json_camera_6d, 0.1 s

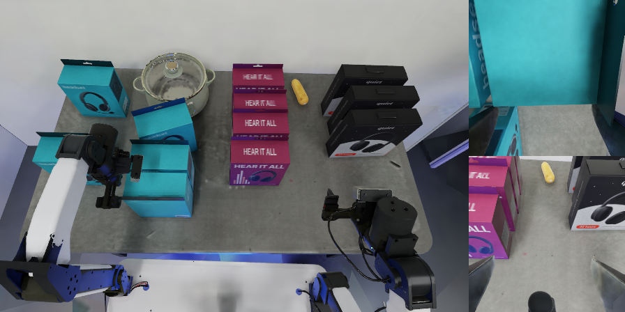R 274 90 669, -2 -44 90, 100 2 3, 88. L -323 86 788, -4 43 90, 0 90 -43, 87. Camera 945, 4 -44 -90
{"right": {"position": [0.274, 0.090, 0.669], "rotation": [0.032, -0.898, -0.438, 0.999, 0.020, 0.034], "gripper": 0.088}, "left": {"position": [-0.323, 0.086, 0.788], "rotation": [0.999, 0.016, 0.034, 0.000, 0.904, -0.429], "gripper": 0.087}}

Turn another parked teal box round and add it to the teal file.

{"right": {"position": [0.274, 0.090, 0.669], "rotation": [0.032, -0.898, -0.438, 0.999, 0.019, 0.034], "gripper": 0.088}, "left": {"position": [-0.303, 0.087, 0.789], "rotation": [0.999, 0.006, 0.041, 0.013, 0.903, -0.429], "gripper": 0.088}}
